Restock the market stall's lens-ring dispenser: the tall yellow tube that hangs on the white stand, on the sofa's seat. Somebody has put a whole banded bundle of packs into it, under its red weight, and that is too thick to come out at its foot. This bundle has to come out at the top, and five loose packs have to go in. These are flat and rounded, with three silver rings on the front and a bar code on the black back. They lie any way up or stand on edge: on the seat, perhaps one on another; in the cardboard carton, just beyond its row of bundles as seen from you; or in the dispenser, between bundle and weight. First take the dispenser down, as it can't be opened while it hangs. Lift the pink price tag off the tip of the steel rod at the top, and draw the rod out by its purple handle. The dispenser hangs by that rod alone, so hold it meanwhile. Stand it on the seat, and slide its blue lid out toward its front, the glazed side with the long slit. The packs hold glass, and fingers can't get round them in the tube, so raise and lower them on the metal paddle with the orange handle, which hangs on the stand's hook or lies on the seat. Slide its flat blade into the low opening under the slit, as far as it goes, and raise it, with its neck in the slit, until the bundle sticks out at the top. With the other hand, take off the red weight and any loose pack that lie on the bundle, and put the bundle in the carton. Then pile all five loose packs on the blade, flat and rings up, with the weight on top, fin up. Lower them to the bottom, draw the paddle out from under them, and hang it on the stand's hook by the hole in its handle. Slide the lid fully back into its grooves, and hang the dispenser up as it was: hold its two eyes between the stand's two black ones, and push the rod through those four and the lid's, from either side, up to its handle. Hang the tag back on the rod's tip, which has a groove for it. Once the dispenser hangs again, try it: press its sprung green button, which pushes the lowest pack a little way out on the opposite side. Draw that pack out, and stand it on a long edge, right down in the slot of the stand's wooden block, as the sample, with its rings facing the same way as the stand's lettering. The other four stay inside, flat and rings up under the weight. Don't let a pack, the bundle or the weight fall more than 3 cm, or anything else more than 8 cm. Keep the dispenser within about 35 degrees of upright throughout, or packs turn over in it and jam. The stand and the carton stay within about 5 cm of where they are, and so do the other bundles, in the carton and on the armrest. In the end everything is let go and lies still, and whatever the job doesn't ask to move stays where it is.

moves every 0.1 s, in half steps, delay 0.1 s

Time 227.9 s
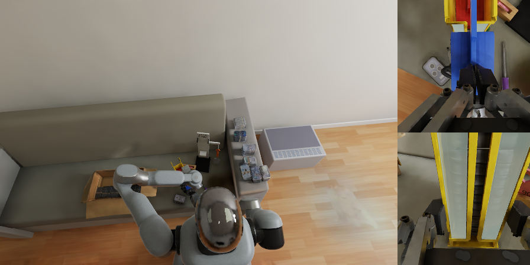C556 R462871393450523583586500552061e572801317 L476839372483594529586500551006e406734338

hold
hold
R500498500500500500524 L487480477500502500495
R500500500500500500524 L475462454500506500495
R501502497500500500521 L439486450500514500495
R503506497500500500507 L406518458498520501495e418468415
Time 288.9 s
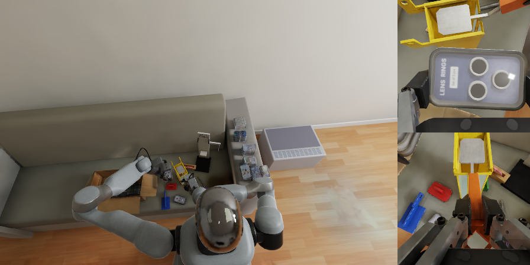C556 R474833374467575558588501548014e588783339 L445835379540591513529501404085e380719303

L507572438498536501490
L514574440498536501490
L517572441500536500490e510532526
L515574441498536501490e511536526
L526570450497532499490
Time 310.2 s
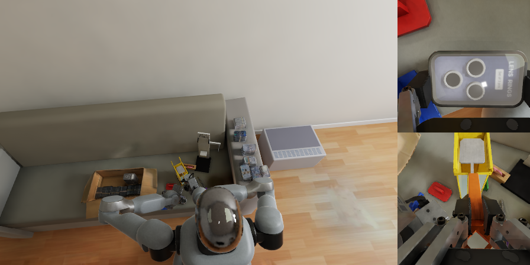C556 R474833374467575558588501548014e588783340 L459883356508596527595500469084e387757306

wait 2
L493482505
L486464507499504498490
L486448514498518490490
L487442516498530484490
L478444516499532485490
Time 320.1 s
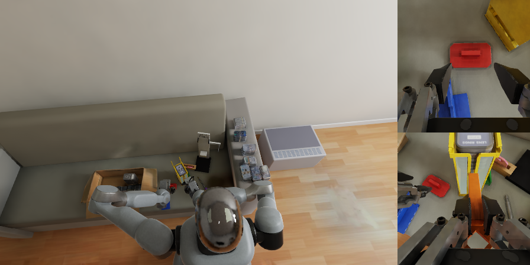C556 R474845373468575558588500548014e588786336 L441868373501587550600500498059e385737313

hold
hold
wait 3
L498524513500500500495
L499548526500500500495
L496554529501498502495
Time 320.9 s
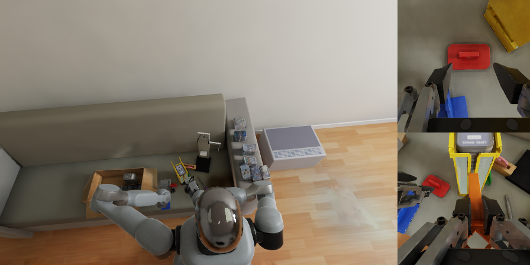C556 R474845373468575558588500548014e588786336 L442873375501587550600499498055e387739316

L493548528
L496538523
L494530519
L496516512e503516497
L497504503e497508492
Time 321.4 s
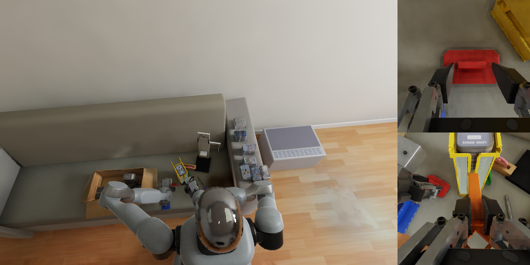C556 R474845373468575558588500548014e588786336 L442882381500587550600500499053e392745320

L497500499500500500460
L497500499500500500460
L497500499500500500460
L497500499500500500468
L499500498500500500468
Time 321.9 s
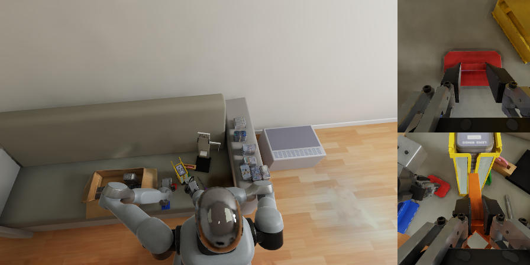C556 R474845373468575558588500548014e588786336 L441882381500587550600500499034e391744319

L500500500500500500468
L500470500
L500440500500502500490
L503416503502520499490
L504410499499534498490
L497412499500540500490e456436433
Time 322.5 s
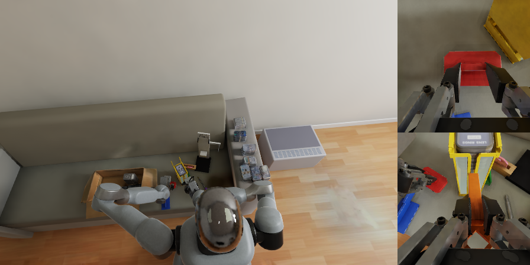C556 R474845373468575558588500548014e588786336 L440867380507587549599500486034e386735313

L501412504502548499490e461444429
L501416504499548498490
L500412511502546499490
L505412513502546499490
L507412514500546500490
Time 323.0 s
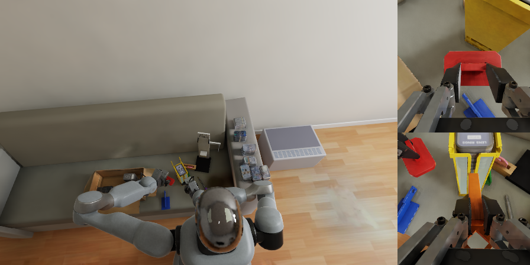C556 R474845373468575558588500548014e588786336 L442845381529587541582499443034e378722299

L509408524503546501490
L508406529503546501490e500472489
L525436533501542502490e512480528
L542462546503538501490
L530486530502522499490
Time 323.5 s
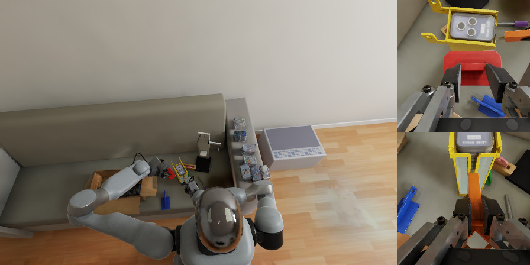C556 R474845373468575558588500548014e588786336 L450827387543587525551499414034e379714299

L501496515
L494502500
hold
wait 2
L522504513
L544508527
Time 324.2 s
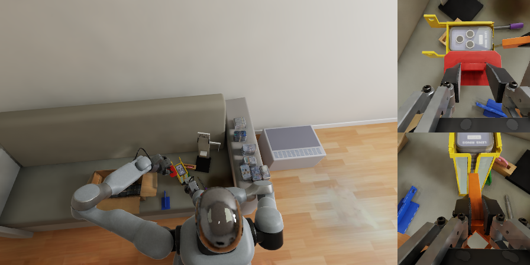C556 R474845373468575558588500548014e588786336 L451827390543586525551500414034e382713306

L557508533
L552510532
L539518524
L527526516
L512528509
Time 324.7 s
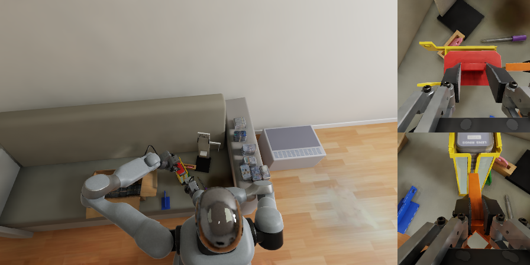C556 R474845373468575558588500548014e588786336 L462831396543587525550500413034e387715316

L506526504
L501520504
L503516501
L503508501
hold
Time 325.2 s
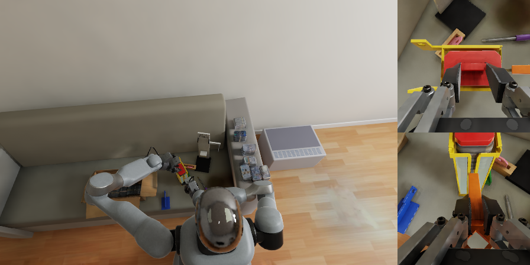C556 R474845373468575558588500548014e588786336 L463836396544586525550500414034e388717318

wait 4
L501502502
hold
L500502500501500502520
L498500501501500502520
L501500497500500500516
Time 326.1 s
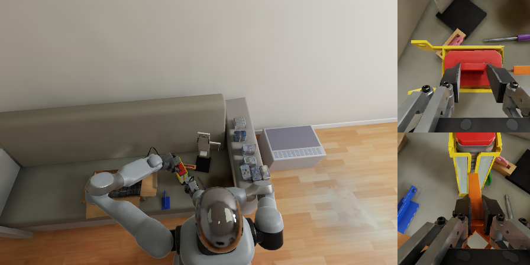C556 R474845373468575558588500548014e588786336 L463836397543587526550501414048e388717319

L501500497500500500505
hold
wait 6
R501508502 L490470495
R501518502 L479440489
R503532501 L456442480498478501500
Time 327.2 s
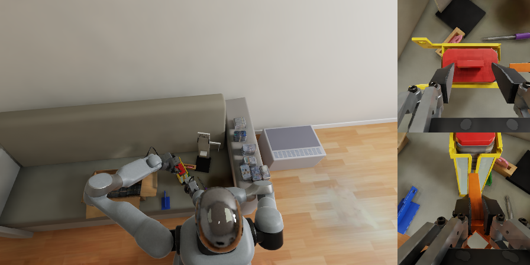C556 R473846374467574558587500549014e588786336 L460830395543587526551501414052e386716314

R504540499500502500490 L436464466494458502500
R503548497 L437498449491448503500
R503556497 L444520446492444503500
R505560496 L460556431492446501483
R506560498 L470580424490448502483
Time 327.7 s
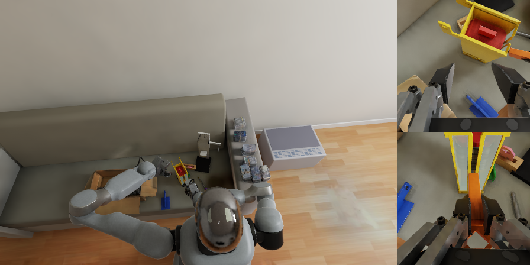C556 R473857374467574559588501548014e587788334 L442832384523590537586499449047e378718298

R505560496 L478590416490450502480
R506560498 L477592419492450503488
R506556498 L479590412492454501493
R506552498 L483582413492460501500
R504540499e494514483 L489574410492466501500
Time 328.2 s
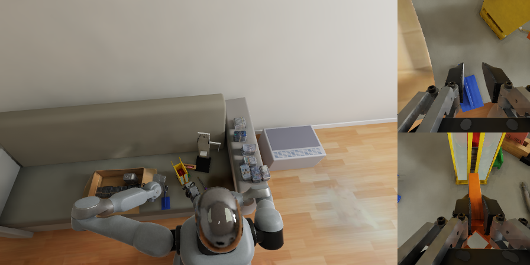C556 R473869374467574559588501548014e586791331 L435854364504592538600499492027e377728295

R504532499e496512484 L493570411494472500500
R504528499 L495568410494476500500
R503526501 L496566408494476502500
R504518499 L499538445496486501500
R505512496 L504514477e499512492
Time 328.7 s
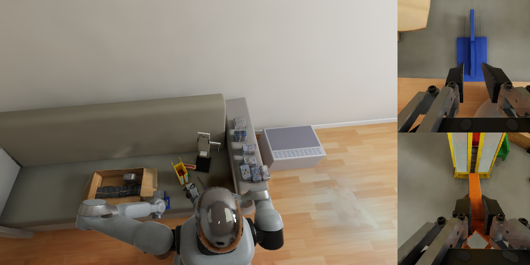C556 R473875374467574559588501548014e584792329 L433870343495594534599501513027e378735296

R505506496 L503500503e498506490
R505506496
R503506497
R503506497
R503506497
R503504497
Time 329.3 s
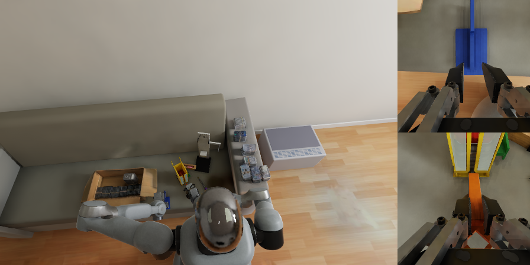C556 R473875374468574559588500548014e585793329 L433870344495594534599500513027e378737296

hold
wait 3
R507500489497500499490 L499524509500502500494
R513500476494498496490 L498548518500502500494
R516494467494498496490 L497552520
R517490464495500498490 L495546517
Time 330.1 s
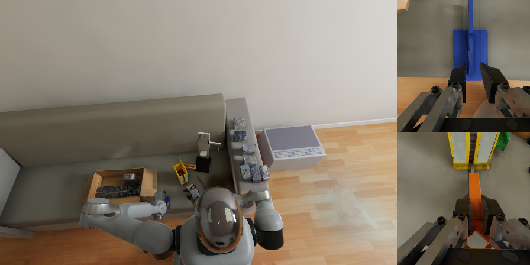C556 R476875370469576557588500548014e586792328 L433877346496594534599500512021e380740300

R517490460492498496490 L497538514
R517488460492498495490 L496532512
R516480462490500495490 L498516507
R516478462485500495490 L501504502
R519470463487500494490 L503500501499500498479
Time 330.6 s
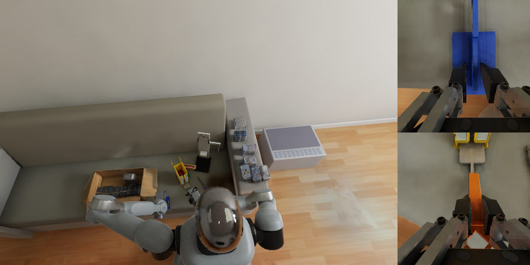C556 R481873360473583549588500548014e591791327 L432883349495594534599501512021e382743304

R520462461489500493490 L503500501499500498479
R520440461497482499490 L500500500500498500490
R521422465508464504490
R524420478517446506490
R515422484520430508490
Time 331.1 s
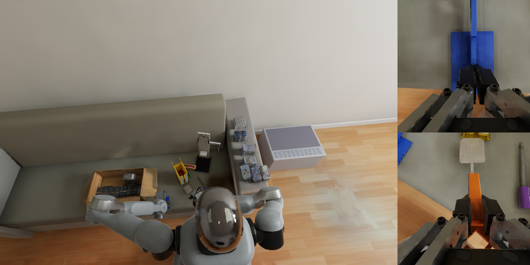C556 R487858351463582543574498568014e603781331 L432883349495594534599500513006e382743304

R523426498523426504490
R522424507523426504490
R517424530522428501490e552346560 L503470501
R513424553523428498490e528344560 L504438501
R504420588526428495490 L513422506e478470457
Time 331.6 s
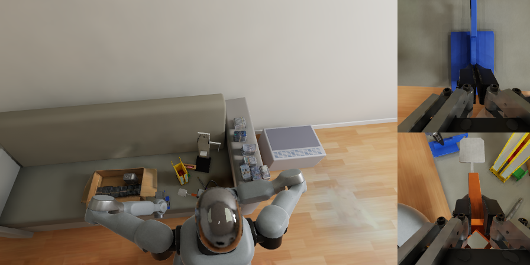C556 R489839353436574520513484598014e619750343 L432877349495594534599501513006e381741302

R505426607526430489490 L526422508499498498495e483478466
R500422621528432488490 L542422515501494497496
R500424621528432488490 L550422520502492499496
R531454614527442469490 L552424519502492499496
R557478609532454452490 L553424523502494499496
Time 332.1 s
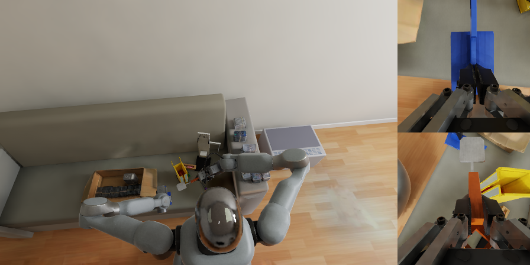C556 R492823377443582495449469580014e612721355 L441858352493594533598501519006e379736299

R569498590534460447490 L552424519502494499496
R576512581538466446490 L552424521502494499496e508500521
R577524572541468449490 L532456512e503504509
R570524568541466455490 L515486505
R569526566543464459490 L499502496
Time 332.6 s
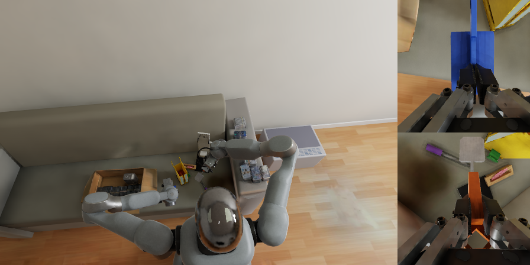C556 R511827397485598515414479547014e594704361 L450845356492594533597500524006e380735303

R566528565543464459490e450480510
R566530563541464460490e450492510
R562532560538464463490
R547536553519482476490
R532540546501500491490
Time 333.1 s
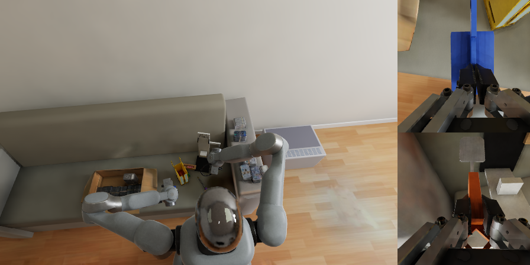C556 R527835413506589545401499515014e583701364 L450845356492594533597500523006e380735303

R513520536e504526505
R504504516e507514502
R495498504
R497496503
R499498503
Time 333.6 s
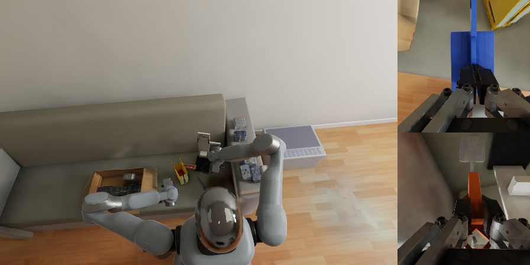C556 R529837418508589544401500517014e582705365 L450845356492594533597501523006e380735303

R499498503
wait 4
R501502515
R501506527
R501508532
R501510527
R503512525e508526504
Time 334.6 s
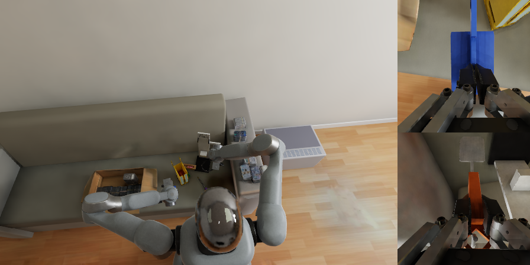C556 R529839423507589545401500517014e582707365 L450845356492594533597501523006e380735303

R504514524e511530502
R503514520
R504512522
R502510516
R500510511
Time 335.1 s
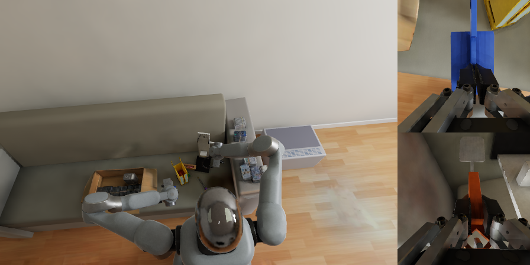C556 R530842429507589545401500517014e583711366 L450845356492594533597501523006e380735303

R498508505e504516501
R498504501e506512500
hold
hold
hold
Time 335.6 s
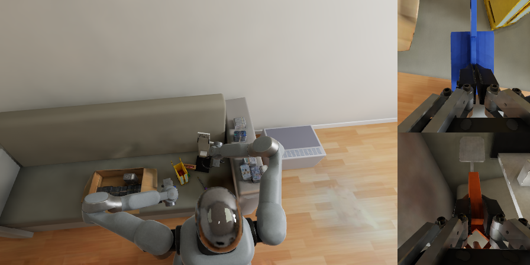C556 R530843429507589545401500517014e583713366 L450845356492594533597501523006e380735303

hold
R500504500
R500506500
R500504500500500500523
R498502501500500500523
R498502501500500500519
R497502499500500500506
hold
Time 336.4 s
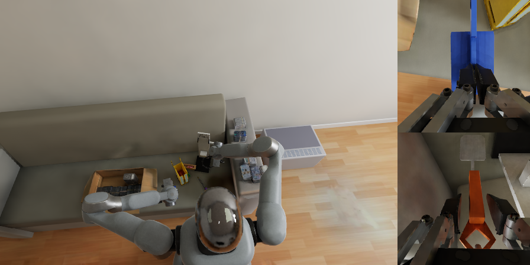C556 R530843429508589545401500517036e583714366 L450845356492594533597501523006e380735303

hold
hold
hold
R495494474
R490486448
R463474433490510519500
